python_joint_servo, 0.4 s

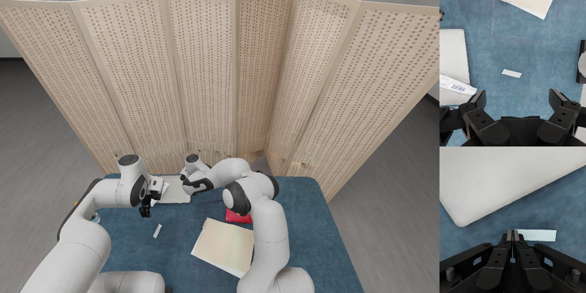R joints 8 42 24 -102 -25 140 -62, 570 76 42, 1 0 -100, 88 -47 1, 1. L joints 0 -40 0 -154 0 113 44, 326 250 306, -3 0 -100, -100 -1 3, 85. Camera -116 -64 1161, 70 -1 -72, -1 -100 0
right.servo_j([0.132, 0.740, 0.421, -1.778, -0.442, 2.438, -1.077])
right.gripper.move(0.001)
left.servo_j([-0.006, -0.697, 0.003, -2.696, 0.004, 1.976, 0.776])
left.gripper.move(0.085)

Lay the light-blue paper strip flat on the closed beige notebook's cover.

right.servo_j([0.076, 0.605, 0.473, -1.903, -0.400, 2.412, -1.087])
right.gripper.move(0.000)
